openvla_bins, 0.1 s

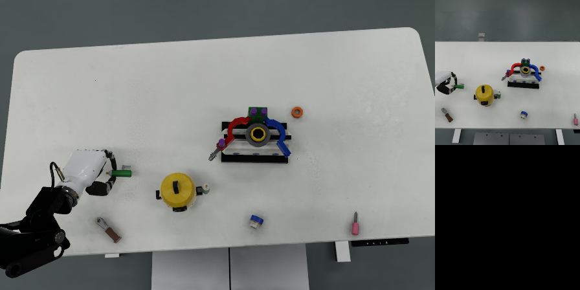R 421 4 731, -80 7 59, 18 -92 34, 27, tips -42 126 187, -45 173 205, -49 122 152, -69 128 142, -89 134 133. L -247 68 932, 51 16 85, 2 -98 17, 15, tips 37 103 197, 41 154 210, 44 111 155, 65 115 148, 87 119 142. Camera 959, 0 -30 -95

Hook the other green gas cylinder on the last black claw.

128 128 128 128 128 128 85 128 128 128 128 128 128 128 128 128 128 128 128 128 128 128 133 122 128 137 122 140 0 128 128 128 128 128 128 128 128 128 128 128 128 128 128 128
